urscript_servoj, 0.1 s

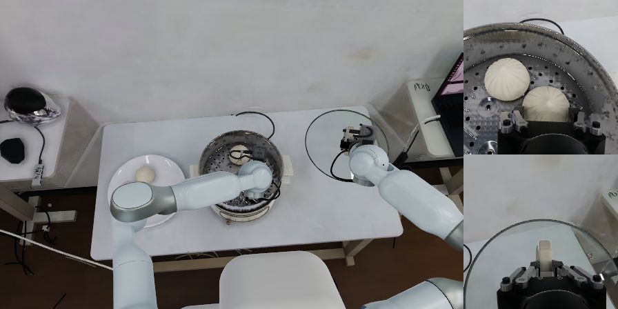R joints 42 19 -82 104 125 -19 50, 607 -405 309, 69 -18 -71, -25 -97 0, 20. L joints -18 -80 71 -79 -134 15 -62, 589 -93 158, 49 -9 -87, -18 -98 0, 69. Camera 0 18 1390, 47 -2 -88, -8 -100 -2
servoj([0.7273, 0.3358, -1.4377, 1.8180, 2.1868, -0.3378, 0.8750]) # right
rq_move(197) # right
servoj([-0.3098, -1.3929, 1.2447, -1.3862, -2.3328, 0.2689, -1.0782]) # left
rq_move(60) # left

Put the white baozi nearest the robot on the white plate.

rq_move(255) # right
servoj([-0.3351, -1.3857, 1.2278, -1.4072, -2.3576, 0.2798, -1.1026]) # left
rq_move(84) # left
